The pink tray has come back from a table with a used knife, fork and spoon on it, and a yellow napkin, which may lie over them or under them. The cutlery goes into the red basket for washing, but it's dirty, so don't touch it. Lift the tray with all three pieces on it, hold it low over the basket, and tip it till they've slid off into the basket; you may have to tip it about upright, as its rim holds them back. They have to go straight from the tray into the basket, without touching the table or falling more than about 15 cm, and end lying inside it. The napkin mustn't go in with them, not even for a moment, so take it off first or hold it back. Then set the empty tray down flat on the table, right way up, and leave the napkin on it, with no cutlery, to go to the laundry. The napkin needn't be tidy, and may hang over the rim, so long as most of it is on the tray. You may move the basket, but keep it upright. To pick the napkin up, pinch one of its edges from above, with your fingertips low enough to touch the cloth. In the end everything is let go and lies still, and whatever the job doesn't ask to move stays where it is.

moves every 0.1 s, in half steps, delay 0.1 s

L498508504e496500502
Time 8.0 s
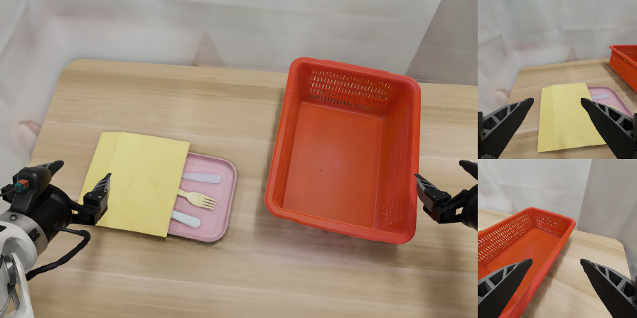C566 R581666318476557578596500529083e569656200 L433666319523558579596500472083e441655198

L497526518500502494500e486500509
L492550534499502486500e473500518
L482572543499500482500e463500524
L472586544497496482500e459498526
L462590542495490482500e457496528
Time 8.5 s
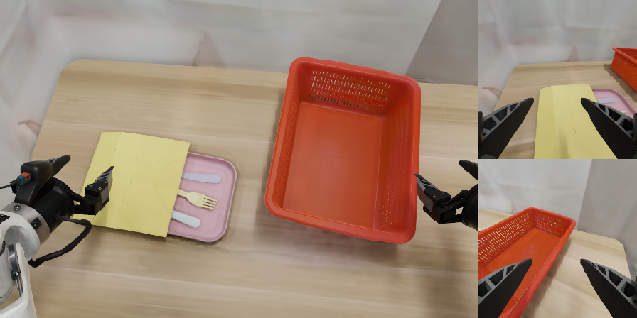C566 R581666318476557578596500529083e569656200 L430678327529554579596489472083e436654202

L456582534495488482500e461496526
L457570524495488486500e469496522
L469546514496490492500e481496513
L488520505e492498504
L496504502
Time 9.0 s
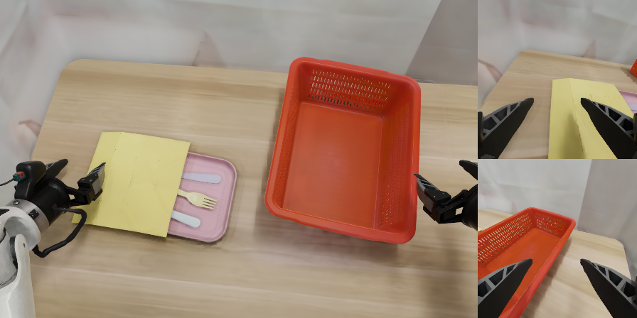C566 R581666318476557578596500529083e569656200 L422692333527554580596479481083e429654206

hold
hold
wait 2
L500510496502500500460
L497520490502498502460
L497532486498496500460
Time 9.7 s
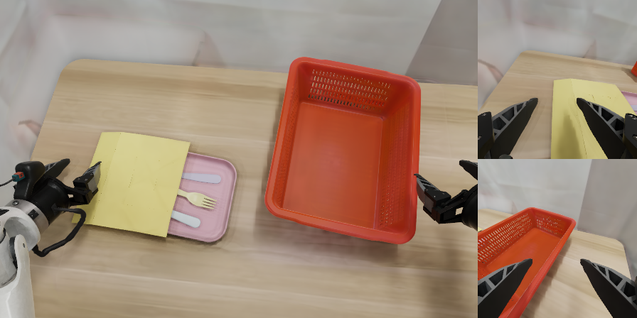C566 R581666318476557578596500529083e569656200 L421693333527552581596480481049e429654206

L497532488498496500477
L498532492500498500490
L500532494
L502522496498500500473
L502508500498500500473
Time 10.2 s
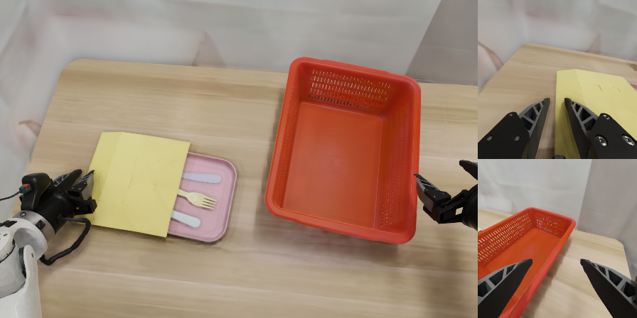C566 R581666318476557578596500529083e569656200 L421700331526553581596480483013e431654205

L502502500500500500488
L500502498500500500492
L500502498500500500492
L500504498500500500492
L504480498
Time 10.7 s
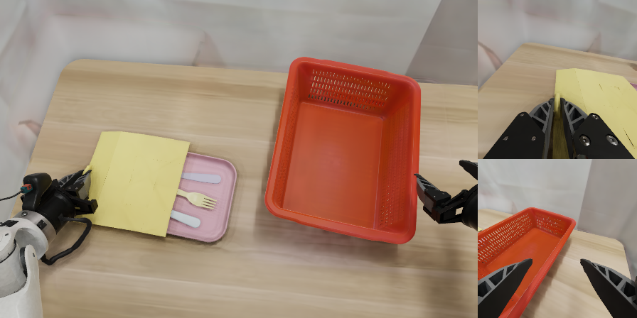C566 R581666318476557578596500529083e569656200 L421700331526553581596480483009e431654205

L508456498
L512420503504500504492
L518404503506498506492
L522394505508500508492
L524394505509500510492
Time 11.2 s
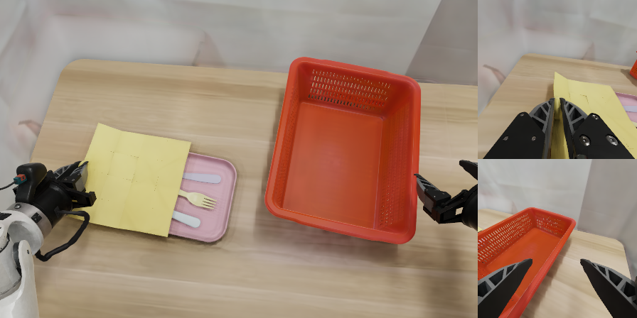C566 R581666318476557578596500529083e569656200 L425680331523552582597484483009e431653204

L515392509511500509492
L507392512511500509492
L483394521511500511492
L467398526511500511492
L454408529509500512492e442482537
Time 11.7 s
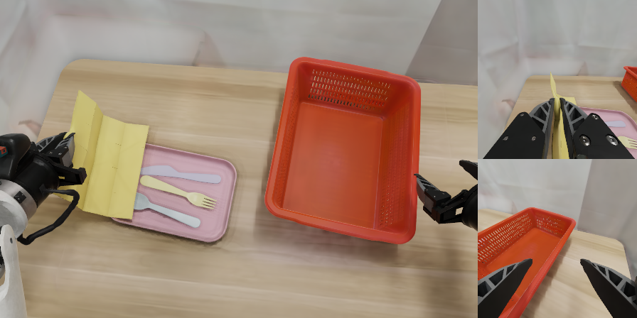C566 R581666318476557578596500529083e569656200 L423658334518549585598493483009e427653207

L452412531509500510492e434474538
L453432525507498510492
L463446518506498508492
L481472511
L494488504
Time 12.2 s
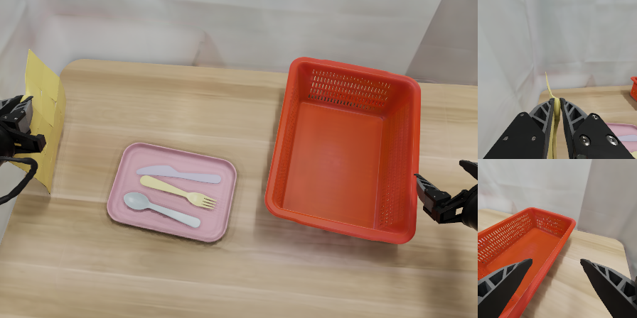C566 R581666318476557578596500529083e569656200 L414642340515545588599501483009e417649214

hold
Le492494498
Le492494498
hold
hold
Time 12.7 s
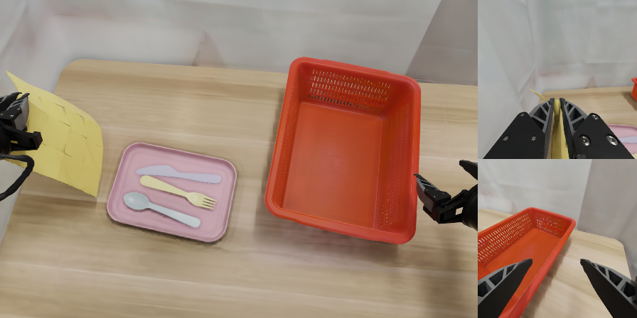C566 R581666318476557578596500529083e569656200 L414642340515545588599501483009e416648214

hold
hold
hold
hold
hold
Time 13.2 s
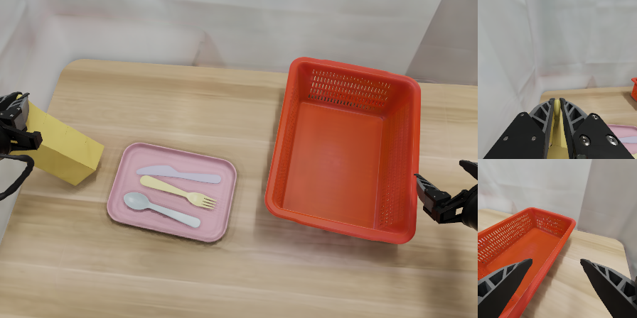C566 R581666318476557578596500529083e569656200 L414642340515545588599501483009e416648214

hold
hold
hold
hold
hold
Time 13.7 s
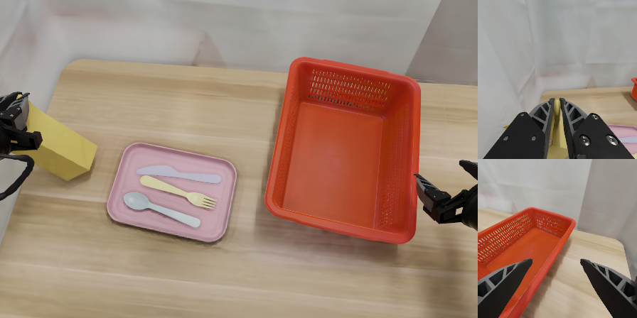C566 R581666318476557578596500529083e569656200 L414642340515545588599501483009e416648214

hold
hold
hold
hold
hold
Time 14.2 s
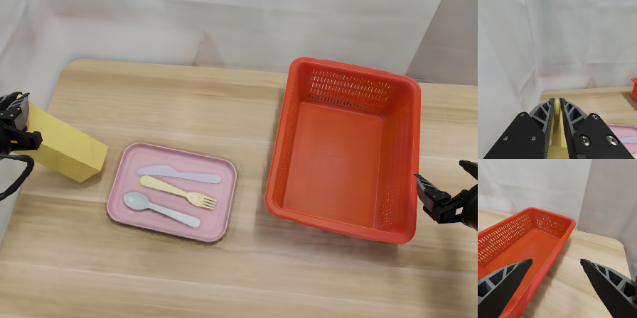C566 R581666318476557578596500529083e569656200 L414642340515545588599501483009e416648214

hold
hold
hold
hold
hold
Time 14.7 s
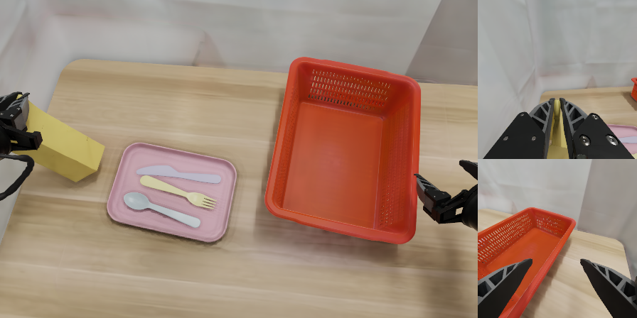C566 R581666318476557578596500529083e569656200 L414642340515545588599501483009e416648214

hold
hold
hold
hold
hold
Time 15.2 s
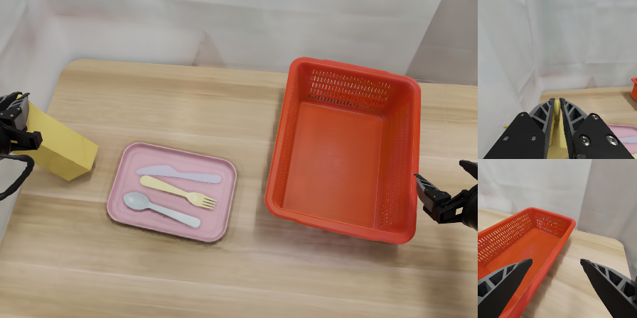C566 R581666318476557578596500529083e569656200 L414642340515545588599501483009e416648214

hold
hold
hold
hold
hold
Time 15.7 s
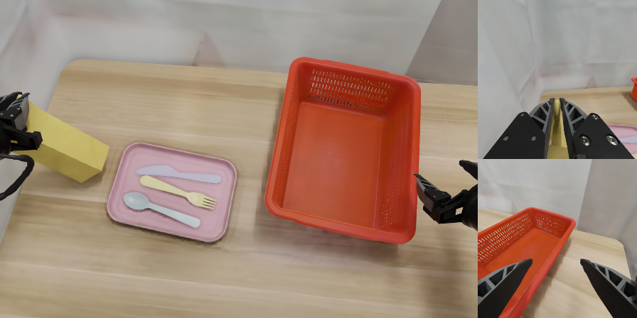C566 R581666318476557578596500529083e569656200 L414642340515545588599501483009e416648214

hold
hold
hold
hold
hold
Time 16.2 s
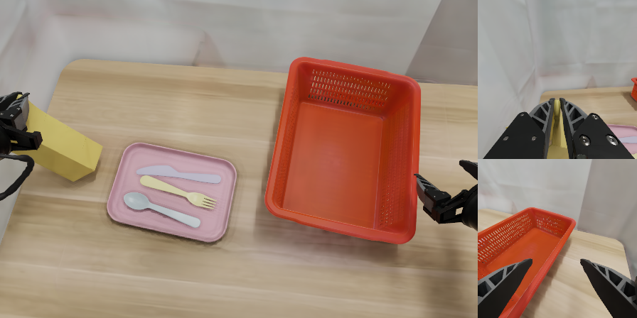C566 R581666318476557578596500529083e569656201 L414642340515545588599501483009e416648214

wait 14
R496500502e500500502
R485500511502496500500e502502506
R467498522504492502500e503504514
R452496533506490502500e505506520
R434494540508486504500e505508526
R416492545508482504500e508508532
R405490549508480504500e510510538
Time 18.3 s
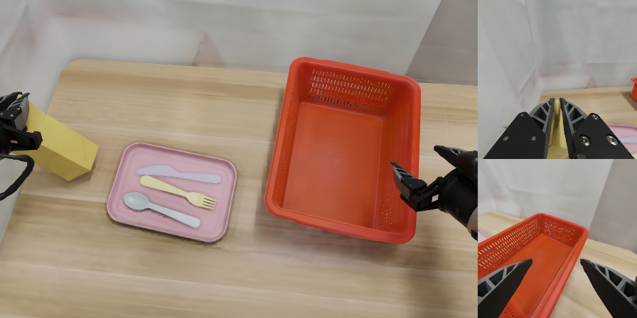C566 R567665327467553578592500539083e570657206 L414642340515545588599501483009e416648214

R388488548510478501500e510510541
R376486545512476501500e508508544
R362486538512472501500e509508548
R355486530512470499500e511506551
R349488520512470499500e513504553
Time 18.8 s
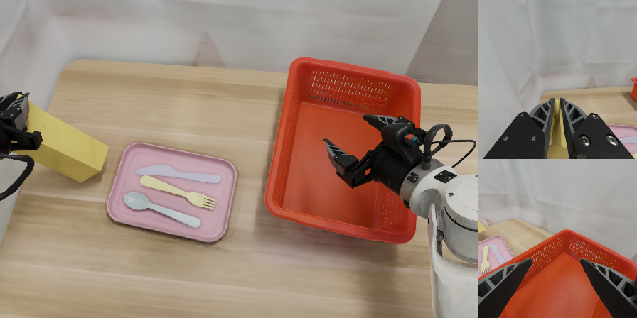C566 R531661338448544574580495560083e573659218 L414642340515545588599501483009e416648214

R346492508512470497500e513502553
R345498492510468495500e511500553
R349502480510468493500e511498553
R356510470512470491500e513496553
R363520457510472491500e515492551
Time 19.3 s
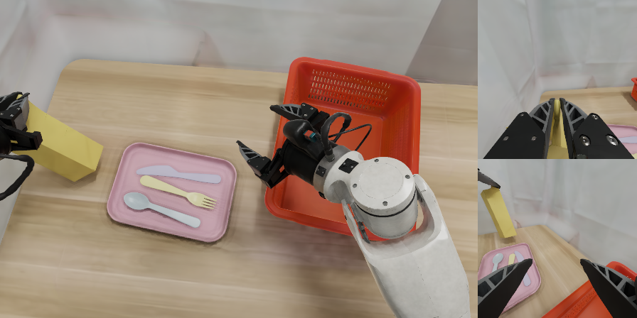C566 R497661335434540563563485576083e576659230 L414642340515545588599501483009e416648214

R375530445507472490500e513490549
R389538440509472487500e513490547
R404546435509474485500e513488545
R420552432507476486500e512486543
R434556434507478486500e512486539
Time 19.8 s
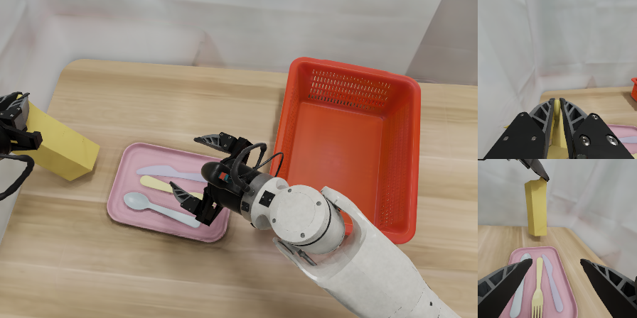C566 R470671320425543550543474587083e579656241 L414642340515545588599501483009e416648214

R450560437507480484500e512486537
R463560438507482486500e512486533
R475558445505484488500e512486527
R485556453503488488500e509488524
R492546462505490488500e507490522
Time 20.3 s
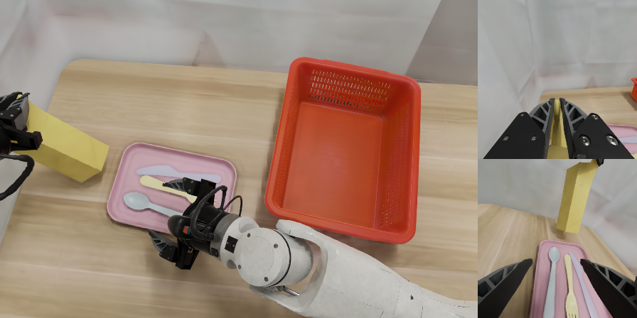C566 R461685305424550542526465590083e582653249 L414642340515545588599501483009e416648214

R496538468503492490500e507490518
R501528480504494494500e507492512
R501518490e504496506
R502508498e502498502
hold
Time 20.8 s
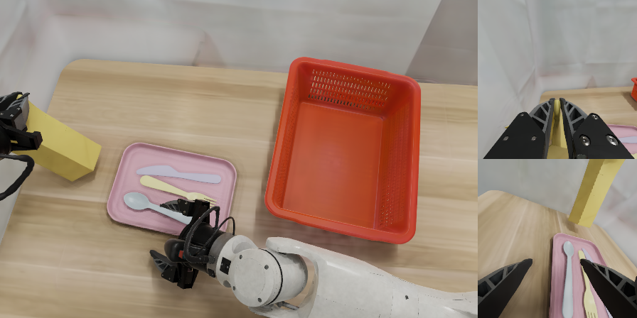C566 R460691300425553539520462590083e583652252 L414642340515545588599501483009e416648214

hold
hold
hold
hold
hold
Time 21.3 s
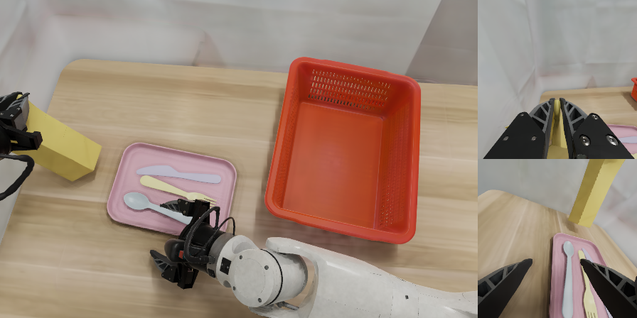C566 R461691300425553539520462590083e583652252 L414642340515545588599501483009e416648214

hold
hold
hold
hold
hold
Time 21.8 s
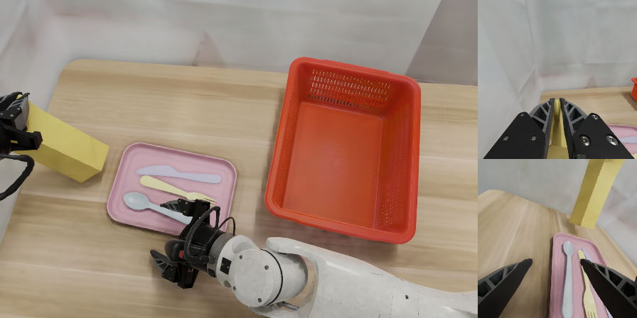C566 R461691300425553540520462590083e583652252 L414642340515545588599501483009e416648214

hold
hold
hold
hold
hold
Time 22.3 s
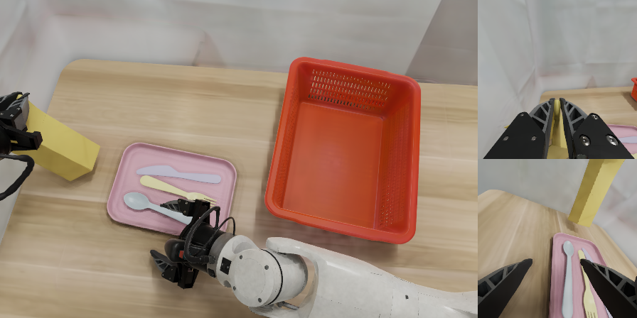C566 R461691300425553540520462590083e583652252 L414642340515545588599501483009e416648214

hold
hold
hold
hold
hold
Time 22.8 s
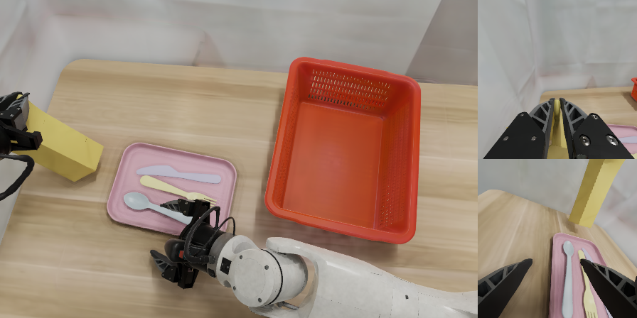C566 R461691300425553540520462590083e583652252 L414642340515545588599501483009e416648214

hold
hold
hold
hold
hold
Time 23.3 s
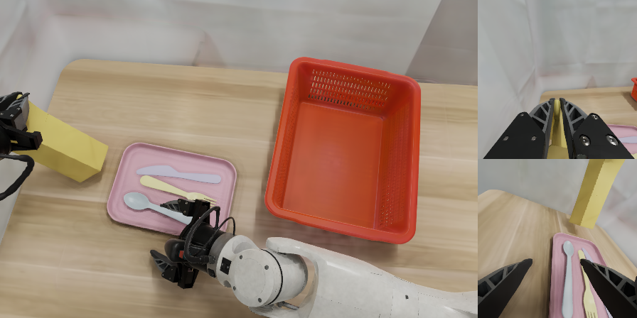C566 R461691300425553540520462590083e583652252 L414642340515545588599501483009e416648214

hold
hold
hold
hold
hold
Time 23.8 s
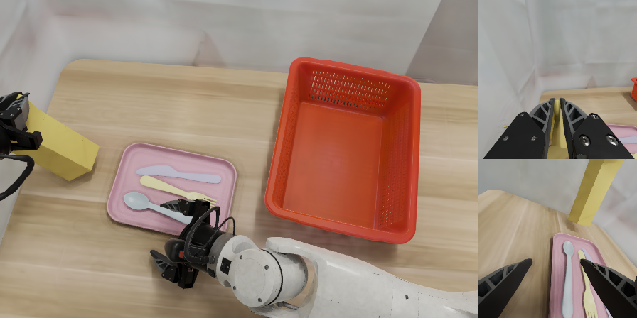C566 R461691300425553540520462590083e583652252 L414642340515545588599501483009e416648214

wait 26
R500510502500500498460
R498518502500498498460
R496520504500498500460
R498520504500498500471
R500522504500500500483
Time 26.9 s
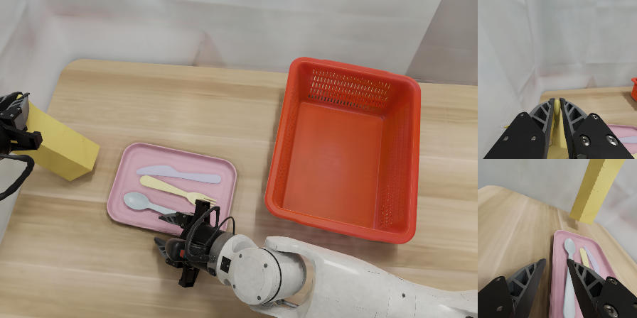C566 R461695302425553539520461590027e583652252 L414642340515545588599501483009e416648214

R498520504500500500494
R498520504
R500520502
R500512500498500500479
R498504498498500500479
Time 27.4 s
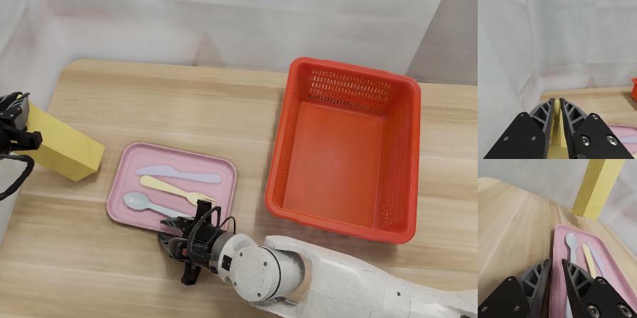C566 R461700303425553539520461590009e582652252 L414642340515545588599501483009e416648214

R496500498500500500492
hold
hold
hold
R500474500
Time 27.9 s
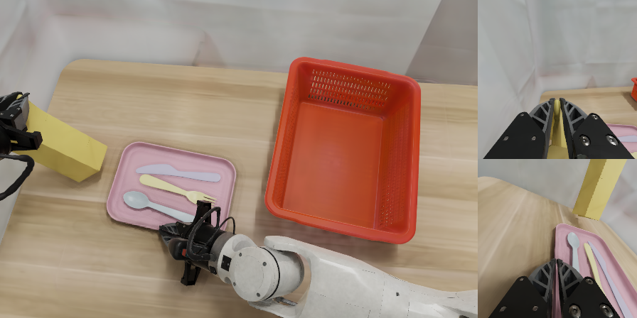C566 R461700303425553539520462590004e582652252 L414642340515545588599501483009e416648214

R500450500
R495418514500506502497
R492402529502514502497
R486394537502520504497
R486396541502522504497
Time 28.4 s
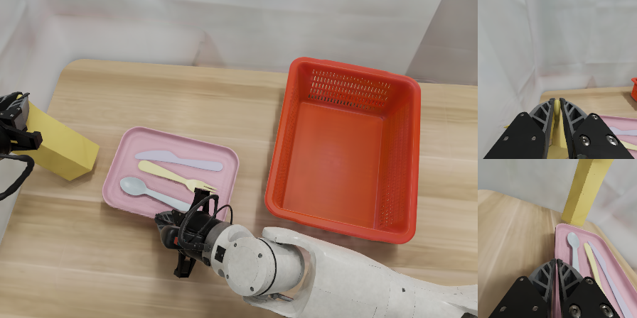C566 R460683307430555545528462588004e579652254 L414642340515545588599501483009e416648214

R488414535502520502497
R490428529502516502497
R495460514502508502497
R498482508
R500496504
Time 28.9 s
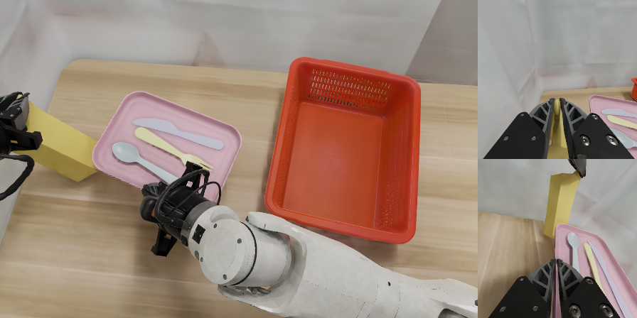C566 R458669312435554553537462585004e572654255 L414642340515545588599501483009e416648214

R500496502
R500496502
R500496504
hold
hold
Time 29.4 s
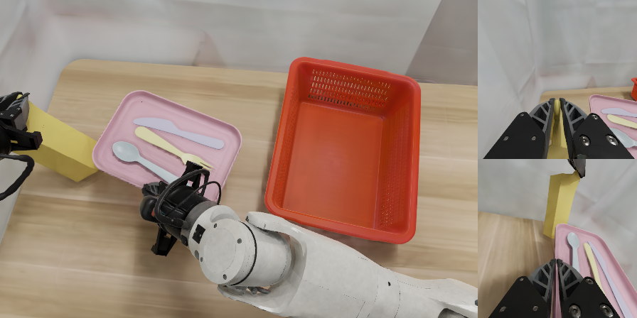C566 R458669312435554554538462584004e572654256 L414642340515545588599501483009e416648214

hold
hold
hold
hold
hold
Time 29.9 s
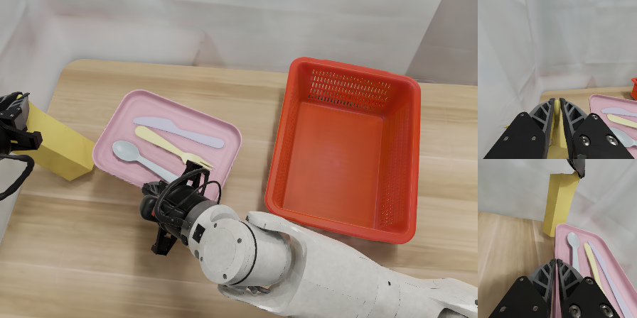C566 R458669312435554554538462584004e572654256 L414642340515545588599501483009e416648214

hold
hold
hold
hold
hold
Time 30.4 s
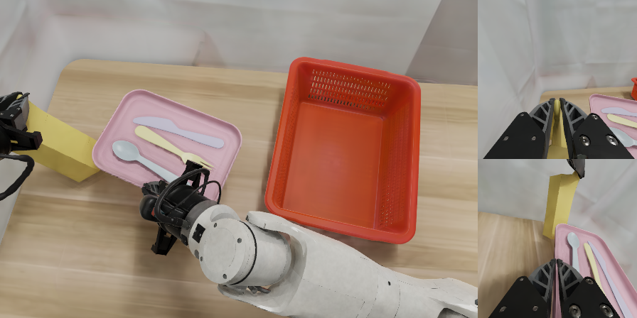C566 R458669312435554554538462584004e572654256 L414642340515545588599501483009e416648214

hold
hold
hold
hold
hold
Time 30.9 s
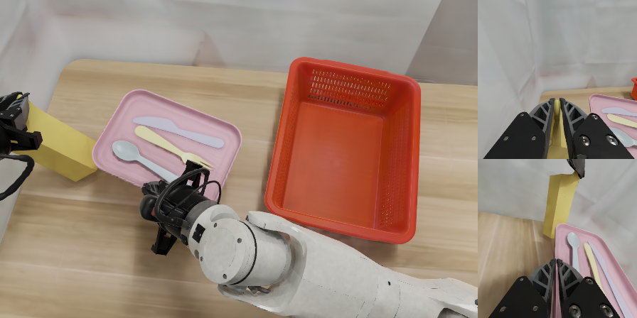C566 R458669312435554554538462584004e572654256 L414642340515545588599501483009e416648214

hold
hold
hold
hold
hold
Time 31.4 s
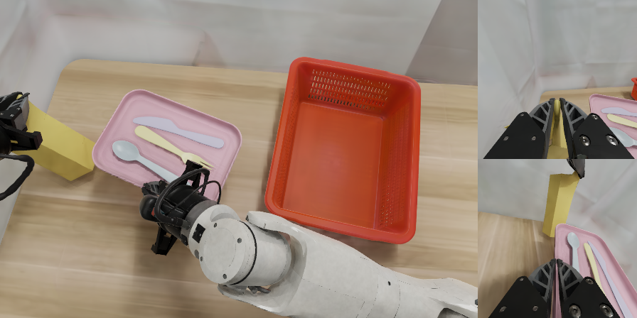C566 R458669312435554554538462584004e572654256 L414642340515545588599501483009e416648214

hold
hold
hold
hold
hold
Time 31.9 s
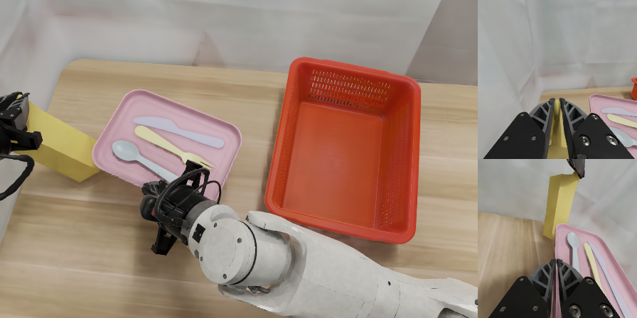C566 R459668313435553554539462584004e573654256 L414642340515545588599501483009e416648214

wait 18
R502498502e504500500
R508494506500504504497e508498498
R517488513498510508497e514498497
R527482521499514510497e518498495
R535478526499518512497e522496495
R546476532499524514497e526494495
R556478533497528514497e528494492
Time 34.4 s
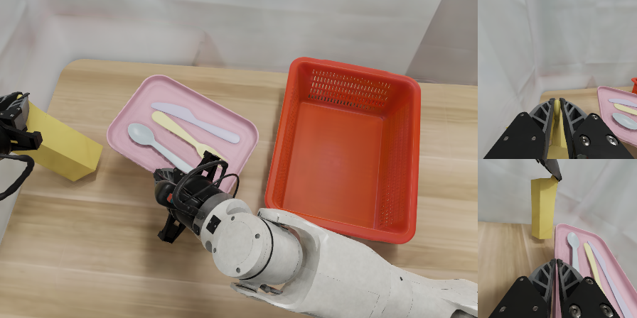C566 R468663320440547565556468576004e578653255 L414642340515545588599501483009e416648214

R564480533495530514497e530494492
R574482530495532512497e532492492
R582486528492534508497e532490492
R585492523490534507497e532490490
R587496519490534507497e532490490
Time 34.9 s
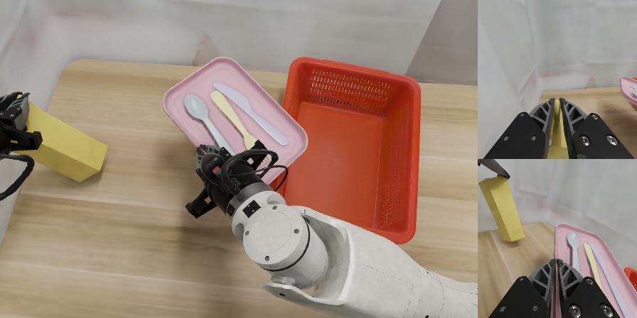C566 R488659328458547578580478556004e585650253 L414642340515545588599501483009e416648214

R589502511490534503497e532488490
R584506503490532501497e530488490
R576508498490528499497e526490491
R570510494490522497497e524490491
R558508493492518498497e520492491
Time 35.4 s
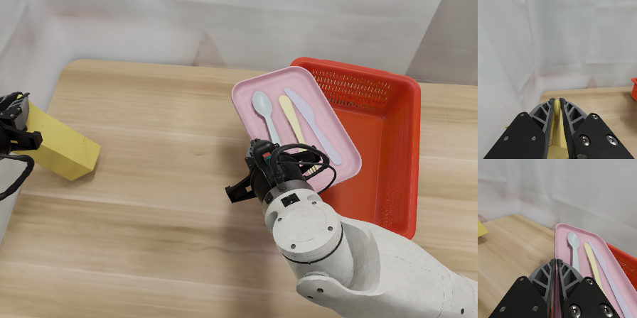C566 R507661329478554581591482537004e591648251 L414642340515545588599501483009e416648214

R544506494494514498497e514494493
R524506495496508498497e508496498
R508504498e504498500
R502502498
hold
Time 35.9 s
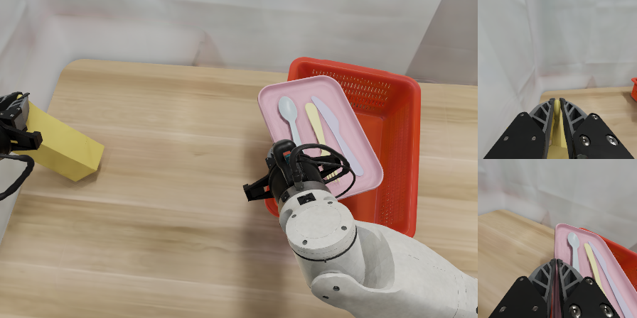C566 R513662328484556581594482531004e593647251 L414642340515545588599501483009e416648214

hold
hold
hold
hold
hold
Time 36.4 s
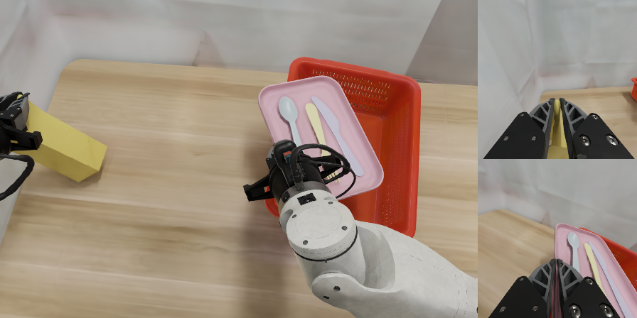C566 R513662328484556581593482531004e593647251 L414642340515545588599501483009e416648214

hold
hold
hold
hold
hold
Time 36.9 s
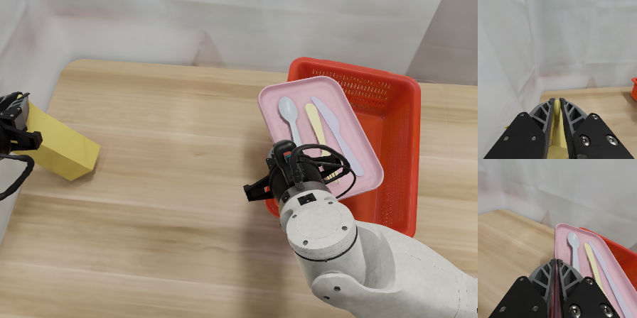C566 R513662328484556581593482531004e593647251 L414642340515545588599501483009e416648214

hold
R500492506497504510497
R499482512493510522497
R501476518493514526497
R503476516493514526497
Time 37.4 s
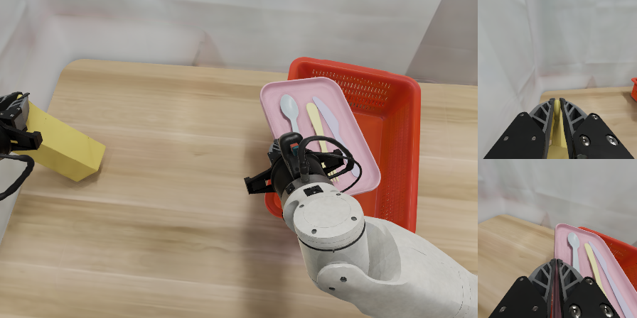C566 R513659330482558580596495526004e593647250 L414642340515545588599501483009e416648214

R509478518493512526497
R509478518496512528497
R511478515495512526497
R511480513495510526497
R513478515496510528497
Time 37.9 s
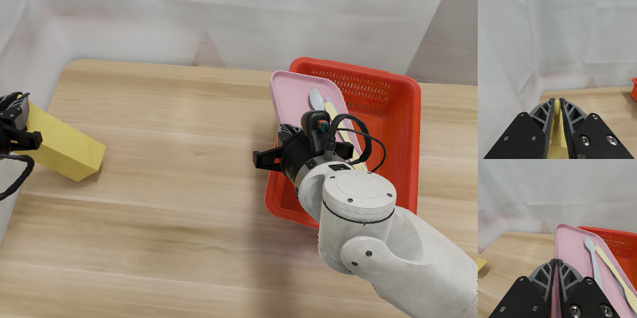C566 R515653334475556579597522515004e592649247 L414642340515545588599501483009e416648214

R515482515495512526497
R517480515497512526497
R517482511498510528497
R521484511498510528497
R521484511499510526497
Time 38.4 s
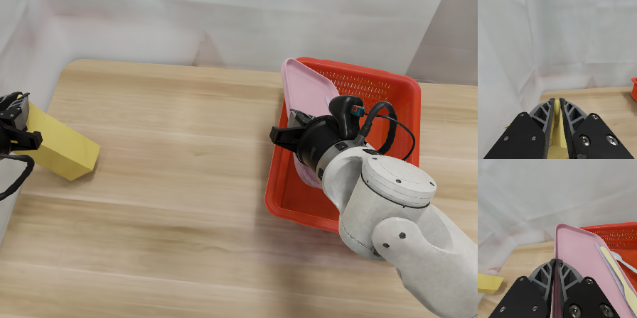C566 R519648337470552580590543506004e594649243 L414642340515545588599501483009e416648214

R523484511499508526497
R523486509500508528497
R527486509500510528497
R524488505500508528497
R526488507500508530497
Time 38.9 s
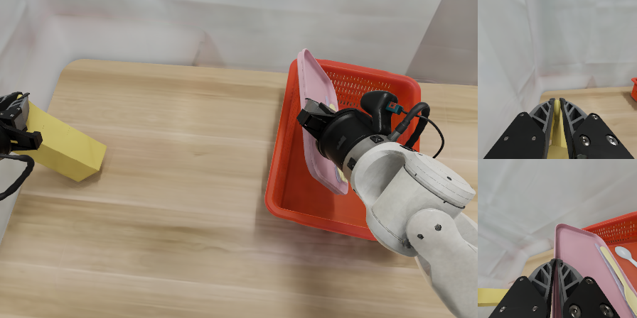C566 R525644339463543583575566499004e596649234 L414642340515545588599501483009e416648214

R526490507500508530497
R528492504502508530497
R530496504502508532497
R532500502500508532497
R532500502500508532497
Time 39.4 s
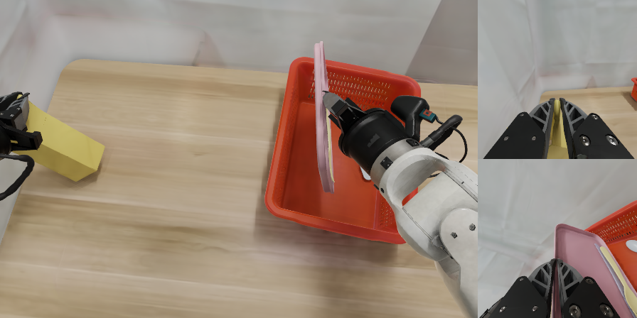C566 R531640340457529585553585497004e596650223 L414642340515545588599501483009e416648214

R532500502502508536497
R534502502502506536497
R534506502502506536497
R532506502502504538497
R520490499500502528497
